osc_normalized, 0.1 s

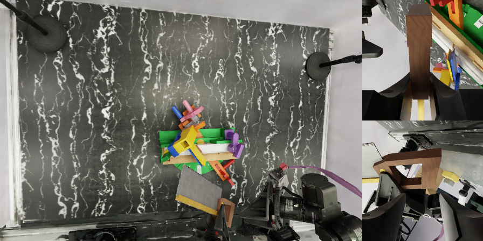R 158 -112 196, -12 73 -67, -65 -57 -51, 49. L 175 -30 192, 48 -58 -66, -14 69 -71, 18. Camera 458 179 723, -6 -18 -98, 2 -98 18

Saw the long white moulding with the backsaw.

[0.000, 0.000, 0.000, 0.005, 0.002, -0.002, -0.06, -0.002, 0.000, 0.003, 0.000, 0.000, 0.000, 1.00]
